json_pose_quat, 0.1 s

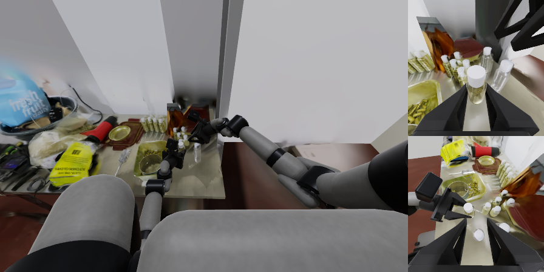R 554 114 189, 18 76 -62, 97 -23 0, 40. L 540 168 108, 88 -38 -29, -40 -92 -1, 33. Base. Camera 64 58 706, 69 0 -72, 0 -100 0
{"right": {"position": [0.554, 0.114, 0.189], "rotation": [0.270, -0.706, -0.560, -0.339], "gripper": 0.040}, "left": {"position": [0.540, 0.168, 0.108], "rotation": [0.118, 0.786, -0.165, 0.584], "gripper": 0.033}, "base": [0.000, 0.000, 0.000]}

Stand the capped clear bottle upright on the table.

{"right": {"rotation": [0.270, -0.705, -0.561, -0.340], "gripper": 0.042}, "left": {"position": [0.537, 0.164, 0.101], "rotation": [0.077, 0.797, -0.104, 0.590], "gripper": 0.022}, "base": [0.000, 0.000, 0.001]}
